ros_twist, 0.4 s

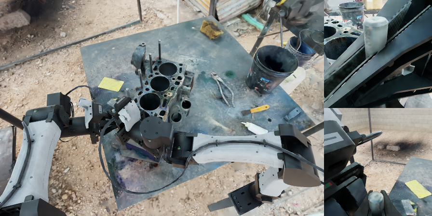R 362 104 305, 86 51 -5, 51 -86 -1, 8. L 349 92 263, -12 -97 -22, -99 12 1, 9. Camera 47 69 773, 50 -20 -84, -37 -93 0

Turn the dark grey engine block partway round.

right_twist: {linear: {x: 0.011, y: 0.018, z: 0.004}, angular: {x: 0.00, y: -0.01, z: 0.25}}
right_gripper: {position: 0.000}
left_twist: {linear: {x: 0.014, y: 0.023, z: 0.005}, angular: {x: 0.01, y: -0.02, z: 0.44}}
left_gripper: {position: 0.000}
